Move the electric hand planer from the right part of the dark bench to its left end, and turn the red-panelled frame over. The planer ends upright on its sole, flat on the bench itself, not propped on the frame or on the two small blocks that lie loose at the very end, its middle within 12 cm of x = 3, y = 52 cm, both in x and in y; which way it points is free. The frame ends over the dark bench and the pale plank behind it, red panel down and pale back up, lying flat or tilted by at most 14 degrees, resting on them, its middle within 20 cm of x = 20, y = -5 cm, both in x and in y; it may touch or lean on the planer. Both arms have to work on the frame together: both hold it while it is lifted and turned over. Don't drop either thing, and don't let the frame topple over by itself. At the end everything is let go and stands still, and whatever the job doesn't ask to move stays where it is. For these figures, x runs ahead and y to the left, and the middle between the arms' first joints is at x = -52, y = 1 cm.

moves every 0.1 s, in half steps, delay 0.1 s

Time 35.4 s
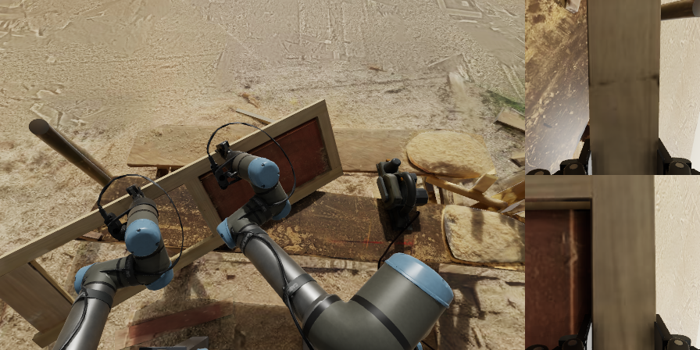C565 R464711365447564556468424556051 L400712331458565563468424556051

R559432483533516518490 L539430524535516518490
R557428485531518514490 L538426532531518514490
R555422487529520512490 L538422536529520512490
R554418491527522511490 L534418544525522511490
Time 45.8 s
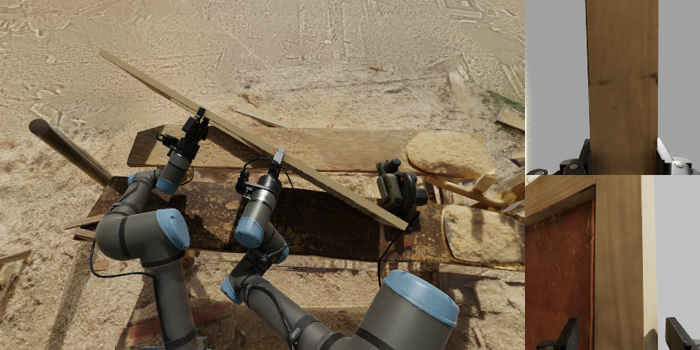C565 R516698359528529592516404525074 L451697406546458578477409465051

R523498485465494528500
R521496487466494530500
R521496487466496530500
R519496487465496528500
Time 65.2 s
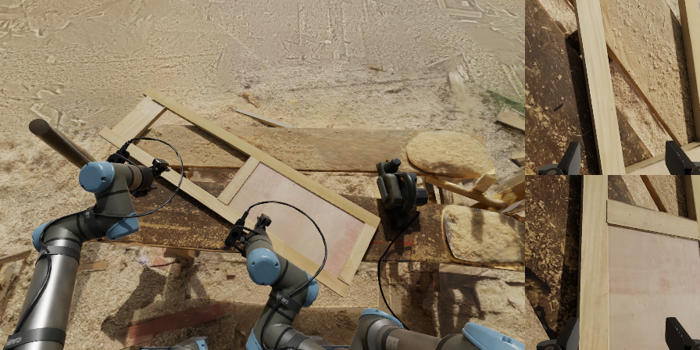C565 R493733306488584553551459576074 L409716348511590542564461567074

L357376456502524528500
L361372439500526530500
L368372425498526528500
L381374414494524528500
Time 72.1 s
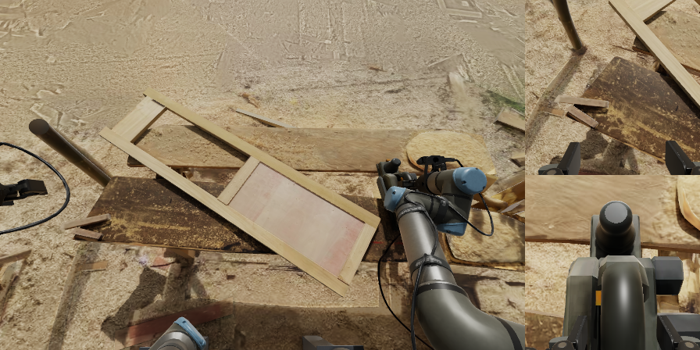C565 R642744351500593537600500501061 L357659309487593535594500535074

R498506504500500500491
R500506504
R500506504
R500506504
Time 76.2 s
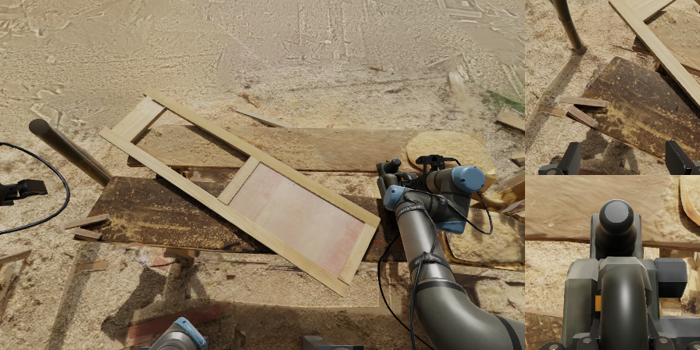C565 R641745352499593536600500501034 L357659309487593535594500535074

R489466525
R488464529
R484462535
R482462539
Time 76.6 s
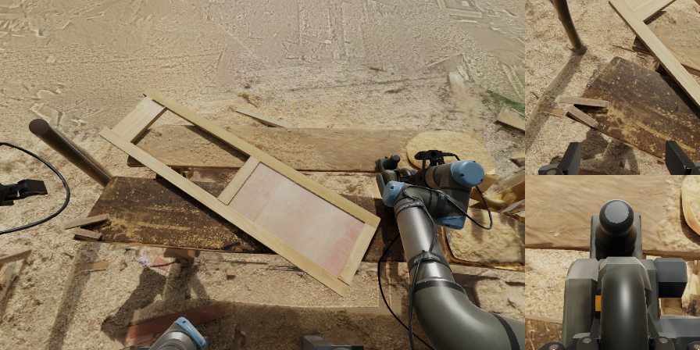C565 R639741355499593536600500501034 L357659309487593535594500535074

R478460543
R478456541
R482450537
R484448533
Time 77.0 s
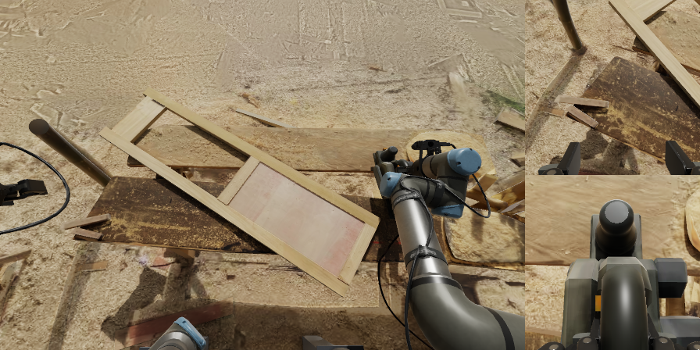C565 R636735362499593536600500501034 L357659309487593535594500535074

R489444525
R491440519
R493440510
R492432506
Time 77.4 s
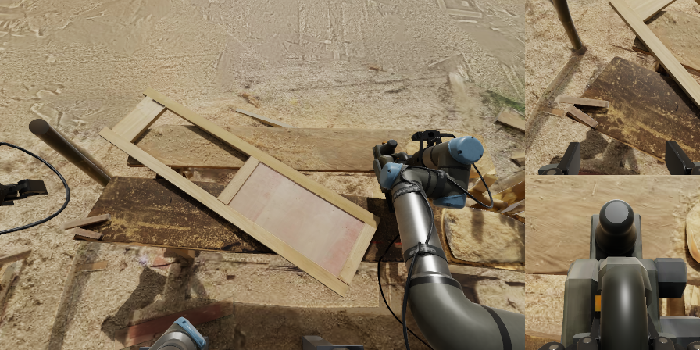C565 R633728365499593536600500501034 L357659309487593535594500535074

R484436503
R478440501
R468446502
R466450502
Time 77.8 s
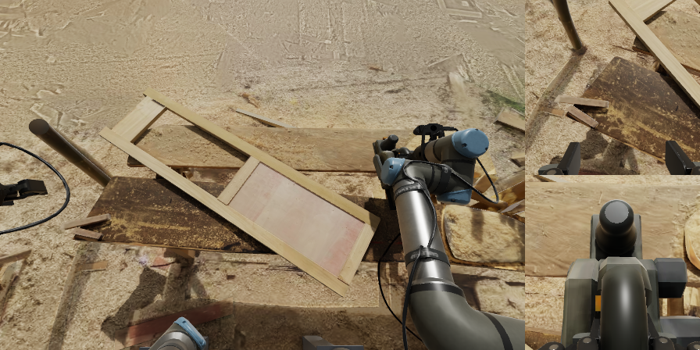C565 R630720365499593536600500501034 L357659309487593535594500535074

R476462501
R490474503
R500482502
R500484502
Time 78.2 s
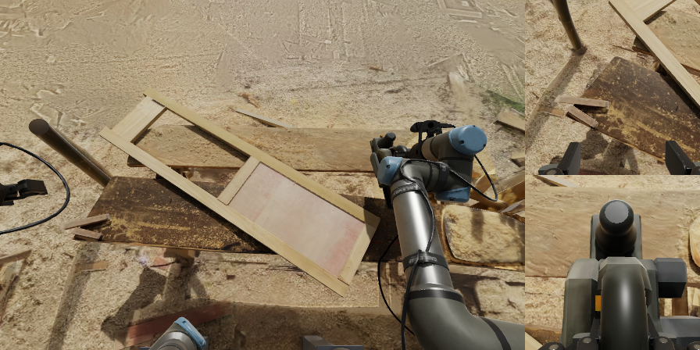C565 R626717365499593536600500501034 L357659309487593535594500535074

R500484502
R500484502
R500484502
R500484502
R490484501
R478484499504498500490
R468482498
R466482500504496500490
R466482498
R468484498504496500490
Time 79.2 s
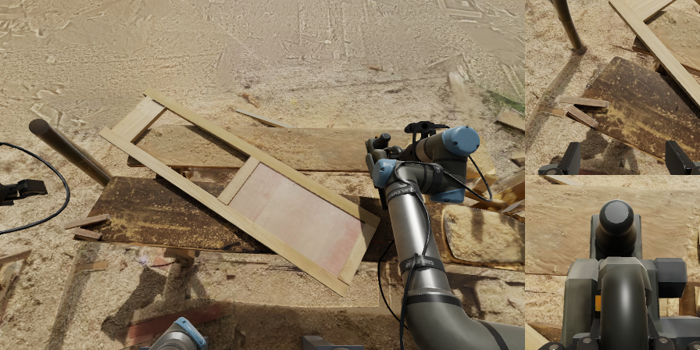C565 R621717365499593536600500503034 L357659309487593535594500535074

R468482498
R468482500504496500490
R478482501
R480482499504496500490
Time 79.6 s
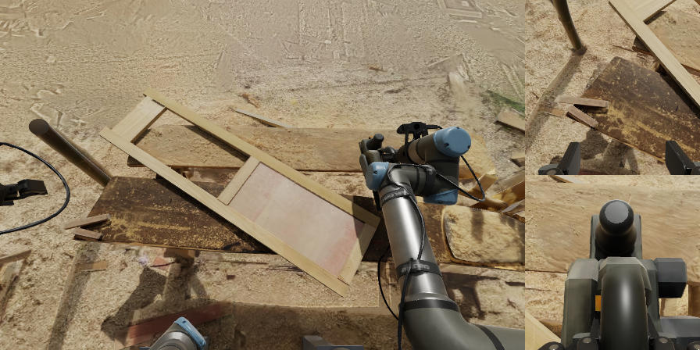C565 R615717364498593536600500505034 L357659309487593535594500535074

R476484499
R466484498504496500490
R466484500
R468482498504496500490
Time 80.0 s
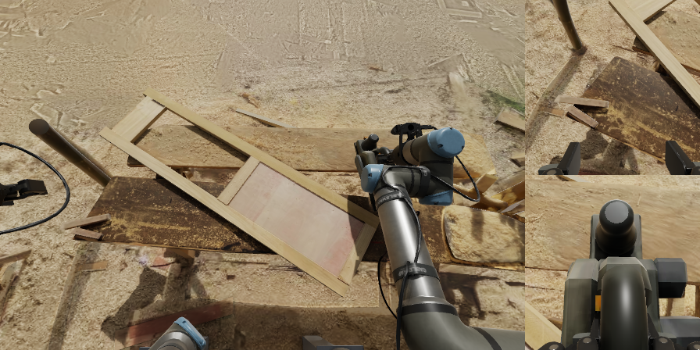C565 R610717363497593536600500507034 L357659309487593535594500535074

R468482498504496500490
R468482498504494500490
R466484498
R478484501
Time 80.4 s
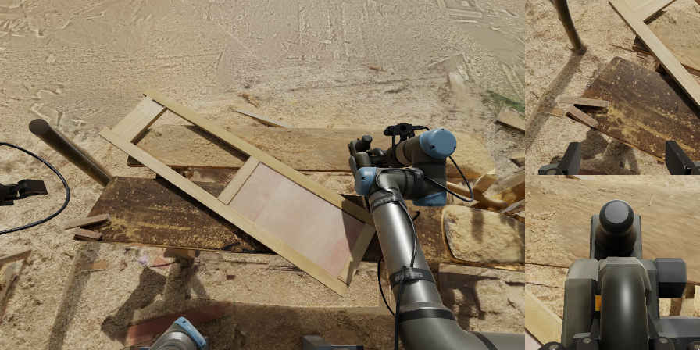C565 R604717363496593536600500510034 L357659309487593535594500535074

R478484499
R476484499504498500490
R466484498504496500490
R468484500504494500490
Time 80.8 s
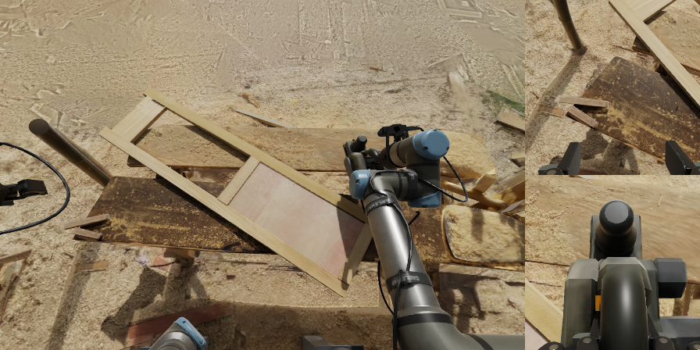C565 R600717362496593536599500511034 L357659309487593535594500535074

R468484498
R468484498
R466484498504496500490
R468482500
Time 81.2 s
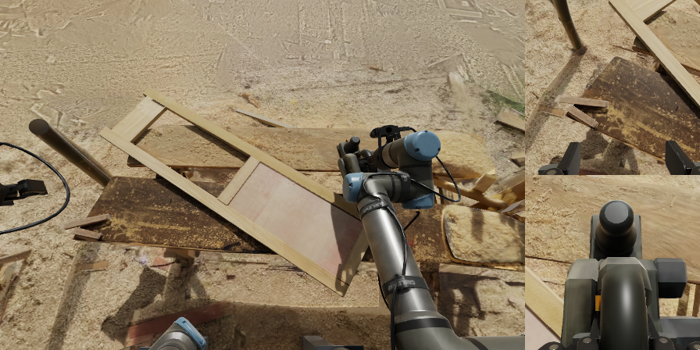C565 R594717361495593536599500513034 L357659309487593535594500535074

R478484501
R478484499504498502490
R476486499
R466484498504496502490
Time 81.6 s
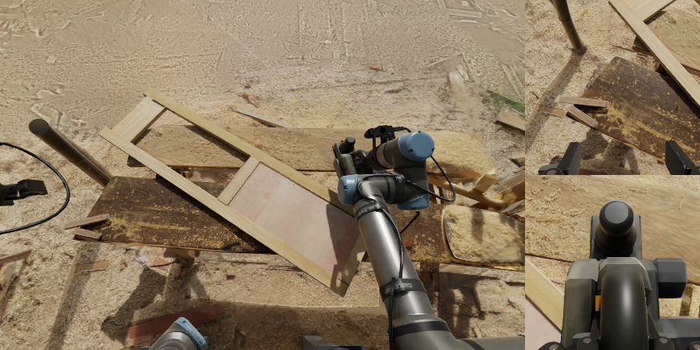C565 R589717361494593536599500515034 L357659309487593535594500535074

R466484500
R468484498504496500490
R466486498
R468484498502496500490
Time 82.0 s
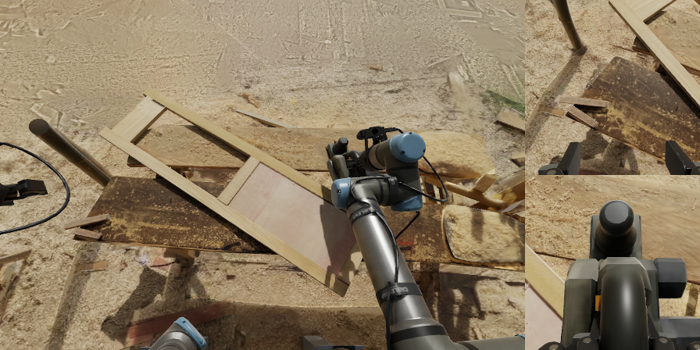C565 R583717360493593536599500517034 L357659309487593535594500535074

R468484498504496500490
R478484499
R478484501504496500490
R476486499
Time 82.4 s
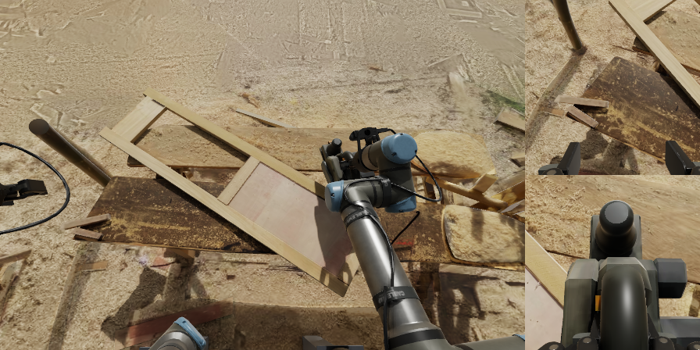C565 R578717359493593536598500519034 L357659309487593535594500535074

R466486498502496502490
R466486498
R468486500504496502490
R466486498
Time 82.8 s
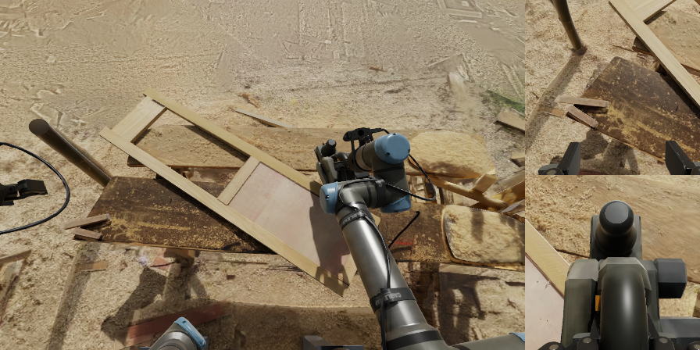C565 R572717358492593535598500521034 L357659309487593535594500535074

R468484500504496500490
R466486498
R478486499
R478486497504496502490
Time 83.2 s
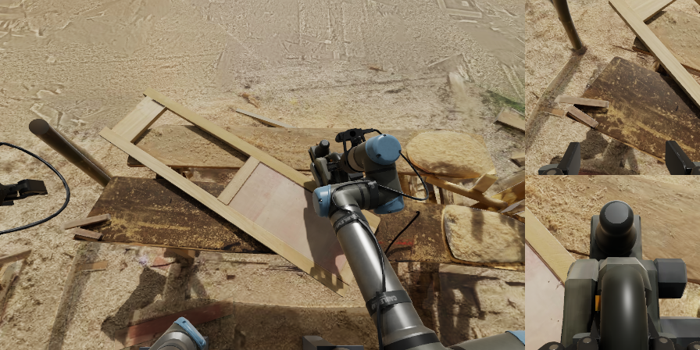C565 R567717358492593535597500523034 L357659309487593535594500535074

R476486499
R466486498504494502490
R466488498
R468488498504496500490
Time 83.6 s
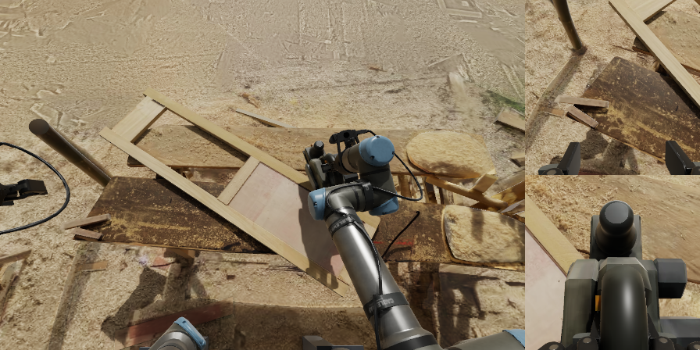C565 R562718357490593535597500526034 L357659309487593535594500535074

R466488498
R466486500504496500490
R468486500
R478486501
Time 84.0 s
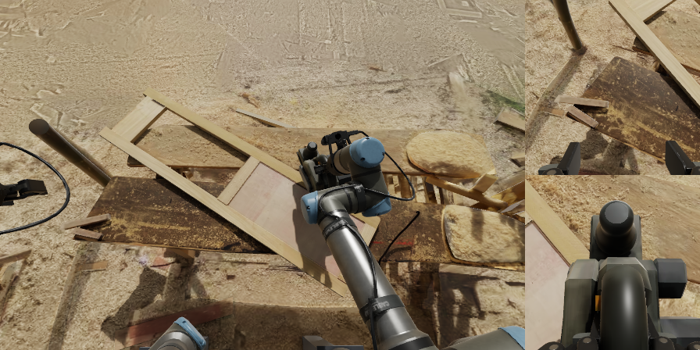C565 R556718356490593535596500528034 L357659309487593535594500535074

R478486499502498502490
R476486499
R466488498502496502490
R466486500504496502490
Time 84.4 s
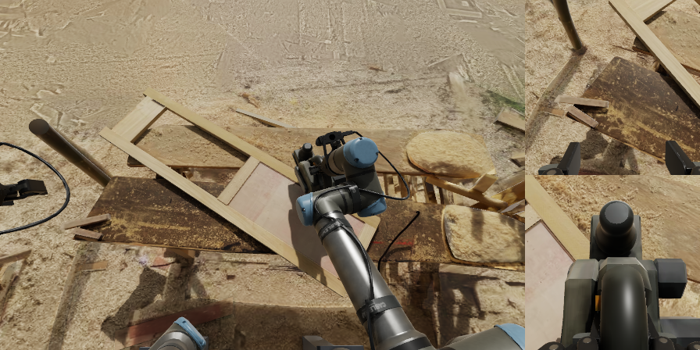C565 R551718356490593534596500529034 L357659309487593535594500535074

R466488498504496502490
R466488498504496502490
R466488498
R468486500504496500490
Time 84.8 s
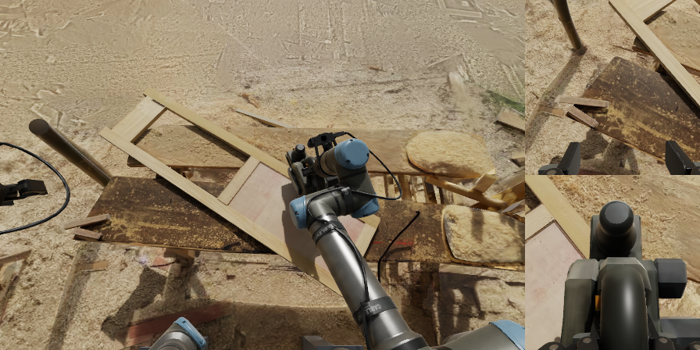C565 R545719355488593534595500531034 L357659309487593535594500535074

R478488499
R478488499
R476488499502498502490
R466488498502496502490
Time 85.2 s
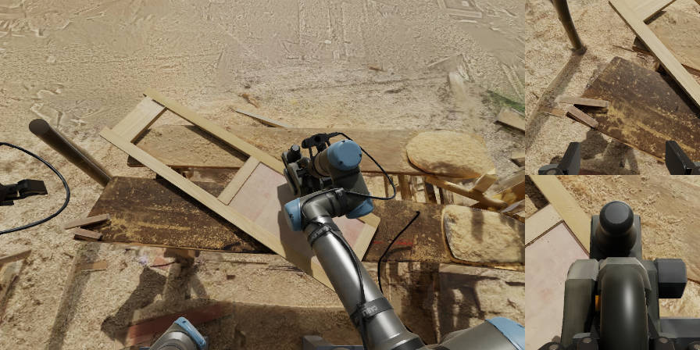C565 R541719354488593534594500533034 L357659309487593535594500535074

R466488498504496502490
R464490500504496502490
R466492500
R466490500502496502490
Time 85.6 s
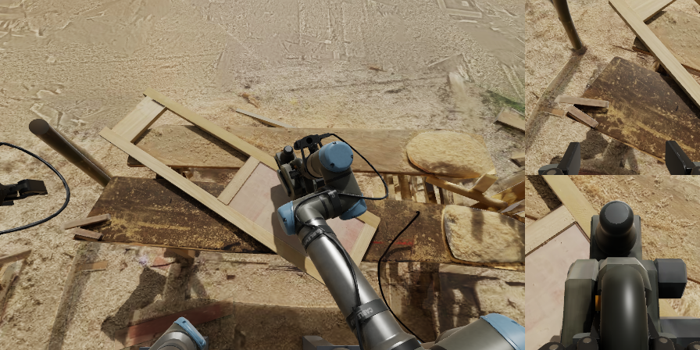C565 R535719353487593534594500535034 L357659309487593535594500535074

R466492500
R476492501
R476492499502496500490
R474492501
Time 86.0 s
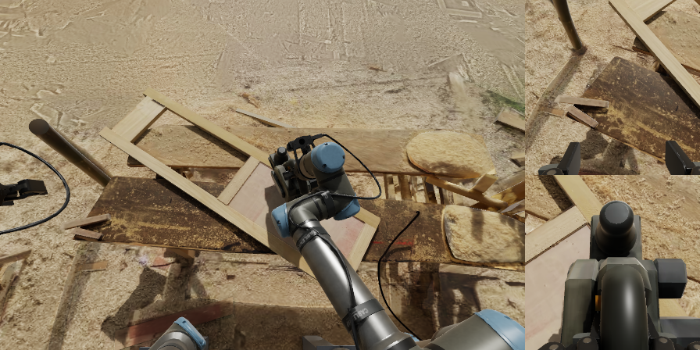C565 R530719353487593534593500537034 L357659309487593535594500535074

R466492500
R466492500502496502490
R466490500
R464490500504496502490
